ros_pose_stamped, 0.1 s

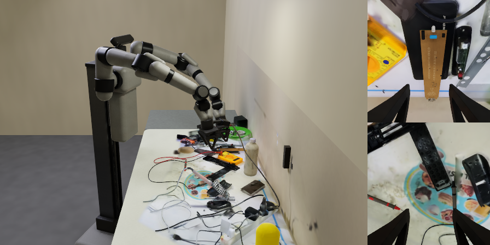R 516 -134 169, 9 11 -99, 69 -73 -2, 49. L 517 170 85, 24 10 -97, -38 93 1, 46. Camera 938 -1578 827, -34 88 -34, 93 36 0
right_pose: {position: {x: 0.5157, y: -0.1342, z: 0.1694}, orientation: {x: -0.927, y: -0.368, z: -0.065, w: 0.035}}
right_gripper: {position: 0.0493}
left_pose: {position: {x: 0.5167, y: 0.1699, z: 0.0854}, orientation: {x: -0.191, y: 0.973, z: 0.029, w: 0.128}}
left_gripper: {position: 0.0457}

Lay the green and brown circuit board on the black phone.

right_pose: {position: {x: 0.5159, y: -0.1342, z: 0.1695}, orientation: {x: -0.927, y: -0.369, z: -0.066, w: 0.035}}
right_gripper: {position: 0.0502}
left_pose: {position: {x: 0.5134, y: 0.1723, z: 0.1022}, orientation: {x: -0.193, y: 0.972, z: 0.035, w: 0.127}}
left_gripper: {position: 0.0464}
